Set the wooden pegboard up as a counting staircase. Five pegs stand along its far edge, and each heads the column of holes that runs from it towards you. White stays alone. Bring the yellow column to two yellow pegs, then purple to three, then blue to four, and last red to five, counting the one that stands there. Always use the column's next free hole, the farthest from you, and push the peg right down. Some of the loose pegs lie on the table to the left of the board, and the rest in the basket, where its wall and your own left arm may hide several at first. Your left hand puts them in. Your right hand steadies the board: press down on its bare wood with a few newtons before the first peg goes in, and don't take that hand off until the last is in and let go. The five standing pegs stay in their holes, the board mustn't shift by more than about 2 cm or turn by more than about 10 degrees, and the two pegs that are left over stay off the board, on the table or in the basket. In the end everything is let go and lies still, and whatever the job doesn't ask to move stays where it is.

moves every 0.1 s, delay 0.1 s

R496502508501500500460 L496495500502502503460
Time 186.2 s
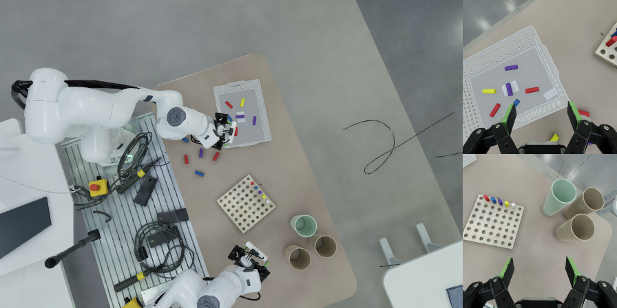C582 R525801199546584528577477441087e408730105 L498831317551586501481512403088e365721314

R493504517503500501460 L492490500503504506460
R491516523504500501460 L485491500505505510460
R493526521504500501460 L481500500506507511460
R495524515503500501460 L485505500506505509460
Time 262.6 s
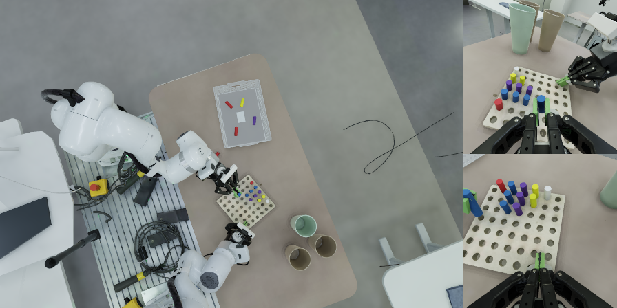C582 R516854222539576551579500439000e452725140 L509839252565541435439478424012e393726306

R499503499 L505510491506497491490
R499503499 L504509493505498492490
R499503499 L506505498505499492490
R499503499 L504507497504499493490
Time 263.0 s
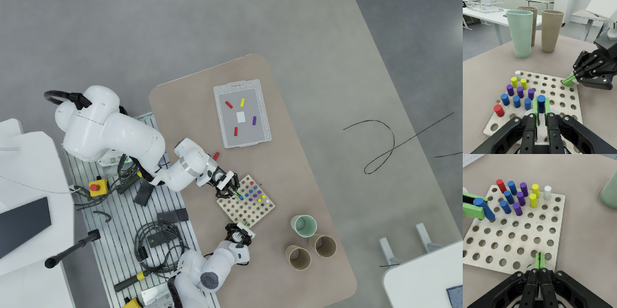C582 R516854222539576551579500439000e452725140 L511842249572537441439493421012e397728304

R499503499 L503507497504499494490
R499503499 L503503499502499496490
R499503499 L503503498
R499503499 L503504498500500499490
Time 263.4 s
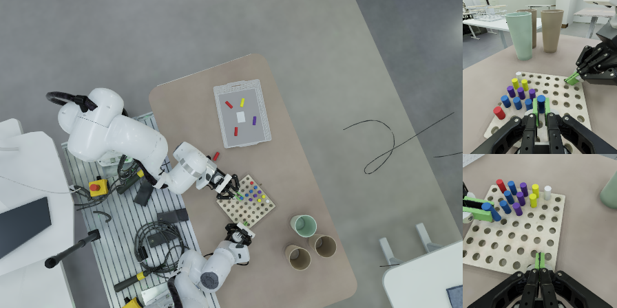C582 R516854222539576551579500439000e452725140 L511844248574535443439499421012e399729303

R499503499 L503505497
R499503499 L502503498
R499503499
R499503499
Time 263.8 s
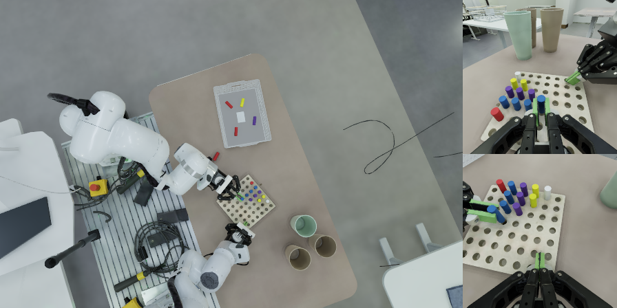C582 R516854222539576551579500439000e452725140 L512846248574535443439499421012e400730301

R499503499
R499503499
R499503499
R499503499
R499503499
R499503499 L499502499
R499503499 L499504499
R499503499 L499506499
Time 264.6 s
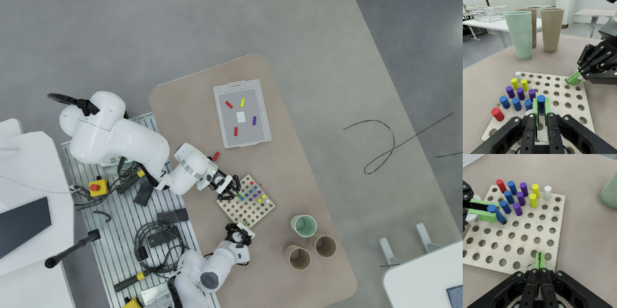C582 R516854222539576551579500439000e452725140 L512846247574535443439499421012e400730300

R499503499 L500507501
R499503499 L500506501
R499503499 L500506500
R499503499 L500506500e501503489
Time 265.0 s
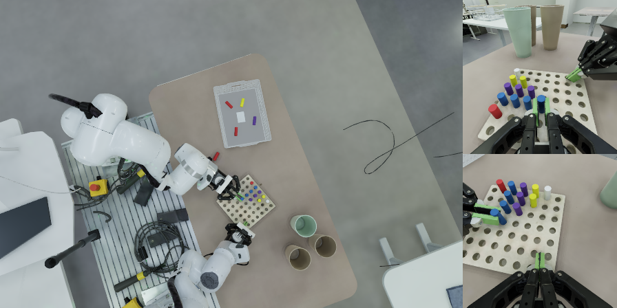C582 R516854222539576551579500439000e452725140 L512849248574535443439499421012e401731298

R499503499 L500506500e500503488
R499503499 L500507499
R499503499 L500507501
R499503499 L500506501
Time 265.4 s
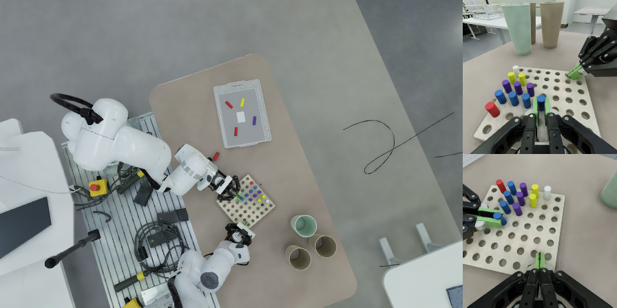C582 R516854222540576551579500439000e452725140 L512851247574534442439499421012e402732296

R499503499 L500504502
R499503499 L499504502
R499503499 L499504502
R499503499 L499504502
R499503499 L499504502
R499503499 L499504502
R499503499 L499504502
R499503499 L499504502
R499503498 L499502502501500500514
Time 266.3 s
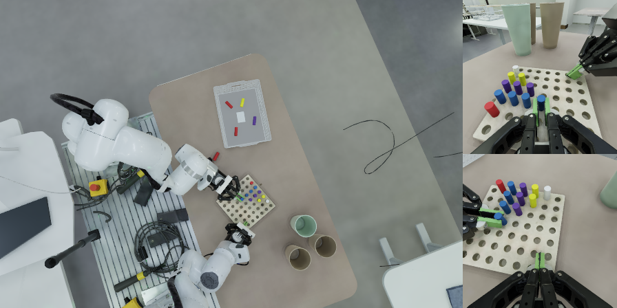C582 R516854222540576551579500439000e452725140 L512851247574534442439499421012e402732295

R499503499 L499501502501500500506
R498503499 L494496505501500502506
R499503499 L492489507501501503500
R499503498 L486483510503505509512
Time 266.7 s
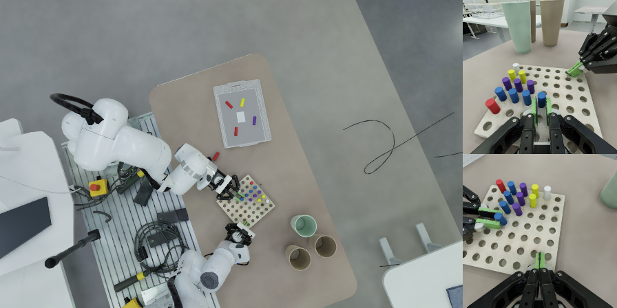C582 R516854222540576551579500439000e452725140 L510850249573537443439499421017e400730297

R499503499 L484483512504507514512
R498503499 L482487513505509516508
R499503499 L479493512505510515500
R499503499 L476500513506510515500
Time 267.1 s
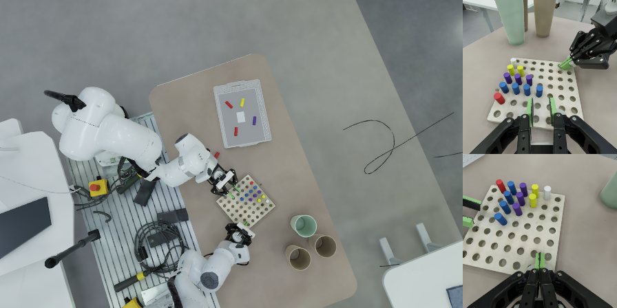C582 R516854222540576551579500439000e452725140 L503846254556555438431490429030e392726304

R499503499 L477499514507510513500
R499503499 L477499513508511512500
R499503498 L476501514509512512500
R499503498 L477500515511512510500
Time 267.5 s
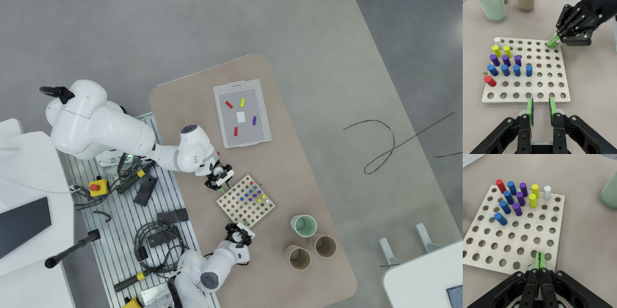C582 R516854222540576551579500439000e452725140 L493847259534571438422485439030e386724309

R498503499 L477499515511511509500
R498503499 L477500514512510508500
R499503498 L477501515513510507500
R499503498 L478499515515509505500
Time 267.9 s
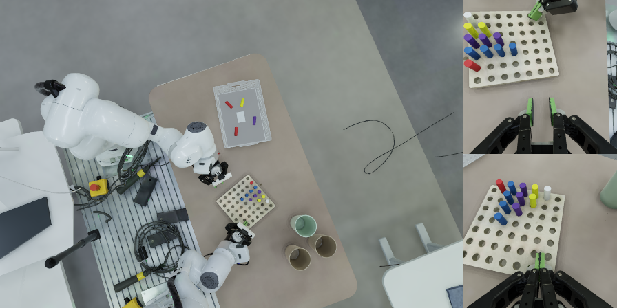C582 R516854222540576551579500439000e452725140 L483848265516584448415485450030e381723313

R498503499 L478499515515509505500
R498503499 L478500515516509505500
R499503498 L479500516516508504500
R499503498 L479499515516507503500
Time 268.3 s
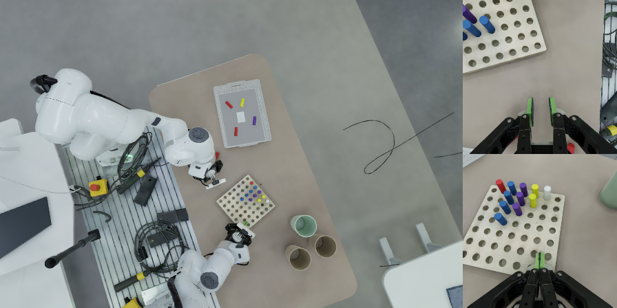C582 R516854222540576551579500439000e452725140 L474849271504595468409490459030e376722315

R498503499 L477499515516507503500
R498503499 L478500516517507503500
R499503498 L480500515517506502500
R499503499 L480500515517506502500
